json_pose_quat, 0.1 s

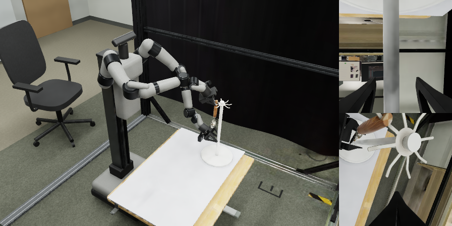R 573 81 448, 42 38 -82, 77 32 54, 0. L 580 162 142, 91 6 -42, -6 100 1, 49. Camera 1169 -1289 1393, -45 69 -56, 83 55 0
{"right": {"position": [0.573, 0.081, 0.448], "rotation": [0.083, 0.508, 0.809, 0.284], "gripper": 0.000}, "left": {"position": [0.580, 0.162, 0.142], "rotation": [0.538, -0.023, 0.843, 0.019], "gripper": 0.049}}

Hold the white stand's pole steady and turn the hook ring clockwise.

{"right": {"position": [0.573, 0.084, 0.449], "rotation": [0.083, 0.508, 0.808, 0.285]}, "left": {"position": [0.583, 0.160, 0.139], "rotation": [0.530, -0.023, 0.847, 0.019], "gripper": 0.050}}
